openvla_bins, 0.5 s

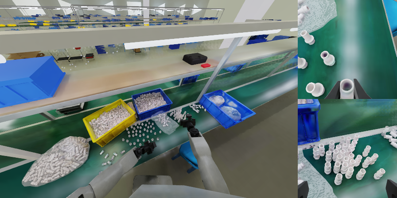R 374 204 848, 10 -34 94, 99 -9 -13, 89. L 53 449 812, 71 9 70, 37 79 -48, 15. Base. Camera 980, 1 -69 -72

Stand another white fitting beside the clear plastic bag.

128 128 128 128 128 128 252 157 117 156 128 146 71 0 128 128 128
